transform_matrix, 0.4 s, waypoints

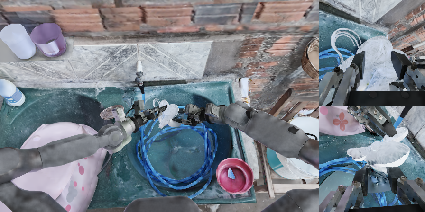R 507 -69 129, 28 75 -60, 96 -20 21, 33. L 546 -21 152, 61 -70 -38, -29 -64 71, 42. Camera 56 -2 1124, 45 0 -89, -3 -100 -2
right matrix: -0.036 0.958 0.283 0.507 0.631 -0.198 0.750 -0.069 0.775 0.206 -0.597 0.129; gripper: 0.033
left matrix: 0.740 -0.290 0.606 0.546 0.324 -0.636 -0.700 -0.021 0.589 0.715 -0.377 0.152; gripper: 0.042

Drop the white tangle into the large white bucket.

right matrix: -0.038 0.959 0.280 0.507 0.632 -0.194 0.751 -0.069 0.774 0.205 -0.599 0.129; gripper: 0.000
left matrix: 0.740 -0.291 0.607 0.546 0.324 -0.636 -0.700 -0.021 0.589 0.715 -0.377 0.152; gripper: 0.000
